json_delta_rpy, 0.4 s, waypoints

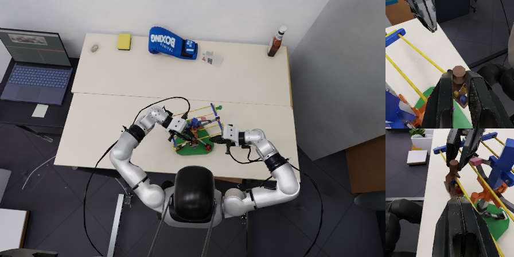R 237 -57 253, 2 91 -42, 100 -2 0, 0. L 241 21 241, -37 -82 -44, -90 44 -5, 12. Camera -13 14 1079, 33 1 -94, 6 -100 1

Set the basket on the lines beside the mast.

{"left": {"position": {"x": -0.2, "y": 0.0, "z": -1.9}, "rotation": {"roll": 0.5, "pitch": -0.5, "yaw": -0.2}, "grip": 0.30}}
